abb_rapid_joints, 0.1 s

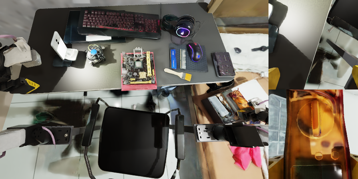R joints -83 136 58 -7 -30 -107, 124 -729 -143, 51 -2 -86, 37 -90 24, 74. L joints 1 77 74 -83 13 68, 227 367 187, 8 -23 -97, -93 -38 1, 94. Camera 56 5 547, 29 -2 -96, -1 -100 1
T_ROB_R: MoveAbsJ [-83.4,135.8,58.3,-6.9,-30.5,-107.3], vmax, fine, tool0;
T_ROB_R: g_MoveTo 74.3;
T_ROB_L: MoveAbsJ [0.6,76.9,74.2,-82.8,13.0,68.2], vmax, fine, tool0;
T_ROB_L: g_MoveTo 93.6;

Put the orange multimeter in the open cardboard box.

T_ROB_R: MoveAbsJ [-81.4,137.0,54.8,2.8,-26.7,-104.5], vmax, fine, tool0;
T_ROB_R: g_MoveTo 34.2;
T_ROB_L: g_MoveTo 94.4;
